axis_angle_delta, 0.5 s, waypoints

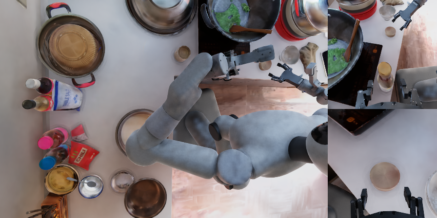R 219 -340 49, 71 37 -60, 46 -89 0, 69. L 329 26 258, -4 -76 -65, -100 4 0, 53. Camera 331 461 898, -12 -17 -98, -31 -93 20

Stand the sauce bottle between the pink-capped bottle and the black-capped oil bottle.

right position: 4.4 2.3 -3.0; rotation: 0.35 0.56 -0.75 0.2; gripper: 7.0
left position: -0.1 -4.1 -2.2; rotation: -0.78 -0.01 -0.62 0.9; gripper: 5.2
